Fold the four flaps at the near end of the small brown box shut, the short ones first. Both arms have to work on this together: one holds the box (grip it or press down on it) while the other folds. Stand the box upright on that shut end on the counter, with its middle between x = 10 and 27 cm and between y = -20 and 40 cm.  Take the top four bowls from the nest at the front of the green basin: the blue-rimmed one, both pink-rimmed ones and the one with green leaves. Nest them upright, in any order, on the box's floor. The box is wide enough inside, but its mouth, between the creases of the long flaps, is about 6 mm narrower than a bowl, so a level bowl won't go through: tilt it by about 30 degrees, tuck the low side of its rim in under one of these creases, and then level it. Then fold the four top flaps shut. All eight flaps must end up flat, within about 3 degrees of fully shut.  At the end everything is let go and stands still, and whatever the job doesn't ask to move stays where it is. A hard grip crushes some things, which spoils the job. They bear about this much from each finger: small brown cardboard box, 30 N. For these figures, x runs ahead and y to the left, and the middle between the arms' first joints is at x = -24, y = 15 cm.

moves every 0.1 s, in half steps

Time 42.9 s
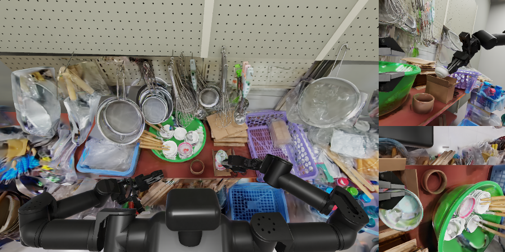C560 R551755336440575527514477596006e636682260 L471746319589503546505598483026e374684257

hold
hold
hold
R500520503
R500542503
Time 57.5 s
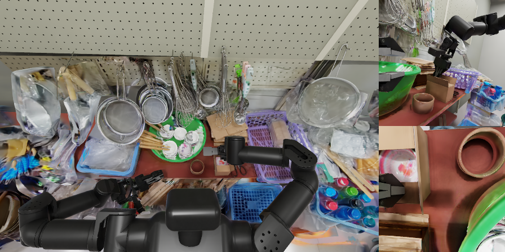C560 R554772356499597525498475597000e611675305 L471746319589503546505598483026e374684257

hold
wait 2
R520474488
R542446477
R559436477
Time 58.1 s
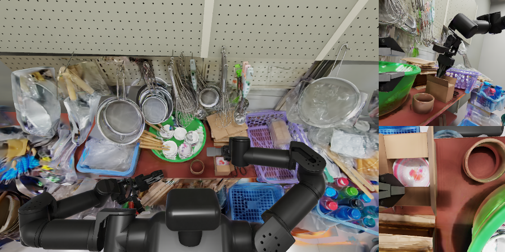C560 R559766352499597524497476597000e616672300 L471746319589503546505598483026e374684257

R562444477
R569470472
R575490472
R546522478
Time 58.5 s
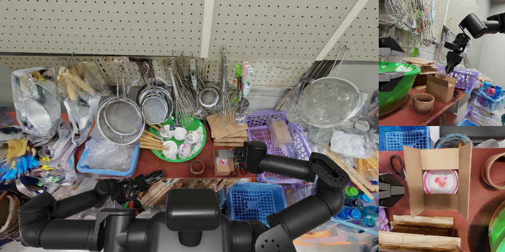C560 R572761348499597525497475597000e625669288 L471746319589503546505598483026e374684257

R515542490
R470524493e486524526
R442500488e474520541
R433496496
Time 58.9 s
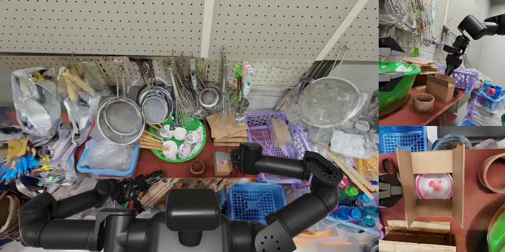C560 R566765346500597525498475597000e623672292 L471746319589503546505598483026e374684257

R450508499
R467520499
R475524497
R486526497
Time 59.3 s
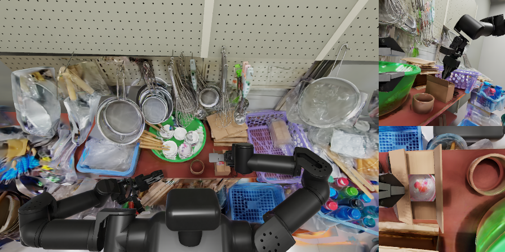C560 R560769346499597525497475597000e619675297 L471746319589503546505598483026e374684257

R490526499
R494516500
R496506499
R470474499
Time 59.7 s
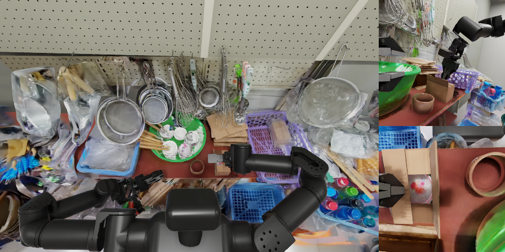C560 R559771346500597524498476597000e617677299 L471746319589503546505598483026e374684257

R443446498
R422438505
R418446507
R411472502
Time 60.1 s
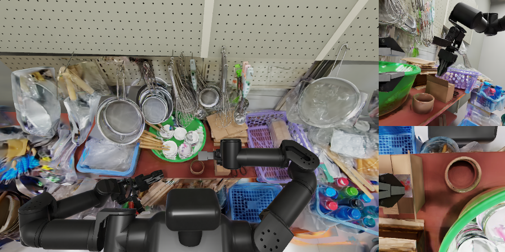C560 R544761346500597525498475597000e608677307 L471746319589503546505598483026e374684257

R407490504
R441522498
R477544500e476510513
R528528497e517474491
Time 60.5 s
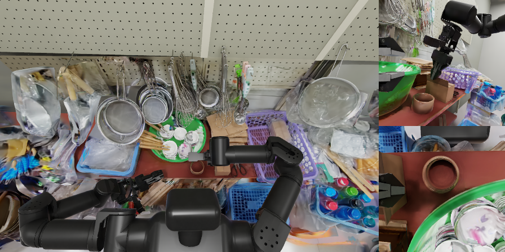C560 R535765345498597524497476597000e601682312 L471746319589503546505598483026e374684257

R564498498
R562494502
R547508501
R531518500
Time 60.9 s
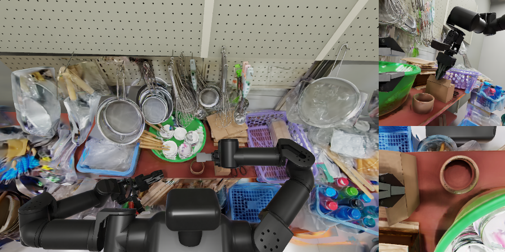C560 R545767345499597525498475597000e608677308 L471746319589503546505598483026e374684257

R525522500
R516526498e503494497
R513526498e499496501
R509514503
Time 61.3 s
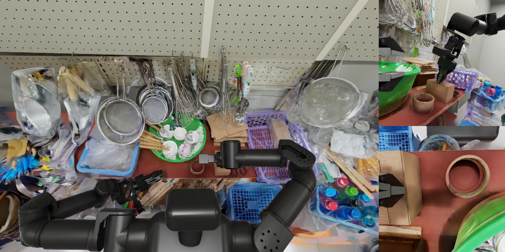C560 R548771345499597524498476597000e609676307 L471746319589503546505598483026e374684257

R503504503
R503502503
R503502503
R503502503
R503502503
R503502503
R503502503
R503502503
R503502503
R503502503
R503502503
R504502501
R504502501
R503502503
R503466489500500500526
R504432476500500500526
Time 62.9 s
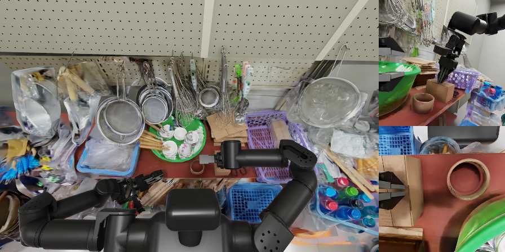C560 R548768343499597523498477597013e610675306 L471746319589503546505598483026e374684257

R498410476501500501540
R497410477503500500530
R496432484503500500529
R496454493504498501516
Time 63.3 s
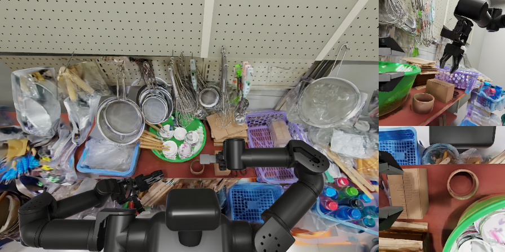C560 R548754338499597524498476597056e612668304 L471746319589503546505598483026e374684257

R500478497501500501508e500470494
R501490501e497474497
R503494506
hold
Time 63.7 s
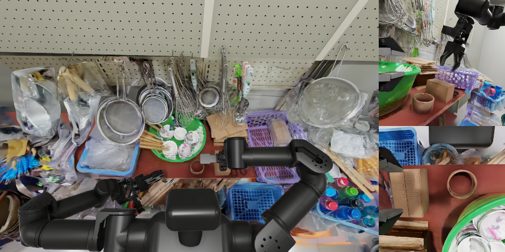C560 R548752338499597524498476597060e612665303 L471746319589503546505598483026e374684257

hold
hold
hold
hold
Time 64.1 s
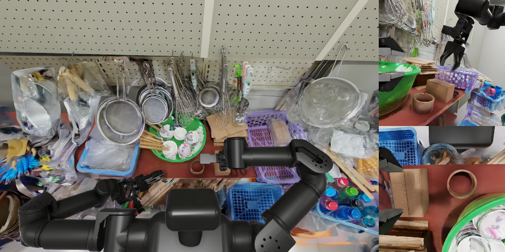C560 R548752338499597524498476597060e612665303 L471746319589503546505598483026e374684257

hold
hold
hold
hold
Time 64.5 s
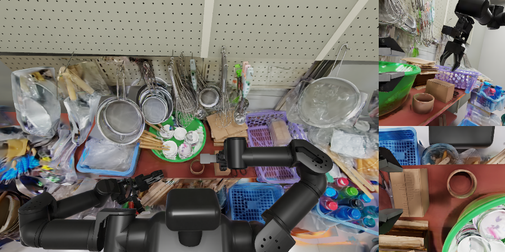C560 R548751338499597524498476597060e612665303 L471746319589503546505598483026e374684257

hold
hold
hold
hold
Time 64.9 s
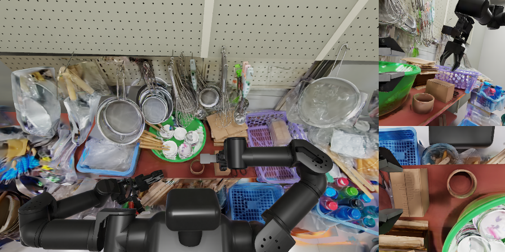C560 R548751338499597524498476597060e612665303 L471746319589503546505598483026e374684257

done
